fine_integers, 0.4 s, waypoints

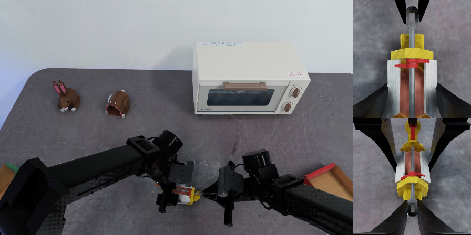R 260 -97 57, 16 75 -64, 98 -20 0, 11. L 276 -21 31, -9 -42 -90, -98 21 0, 49. Camera 3 -5 739, 62 -1 -79, -1 -100 1
26006,-9658,5709,-18933,-15380,-8891,1091,27643,-2097,3087,17404,-21594,3951,4950

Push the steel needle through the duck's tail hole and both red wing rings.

26264,-9056,5808,-18932,-15390,-8927,0,27636,-2082,3089,17421,-21592,3933,707
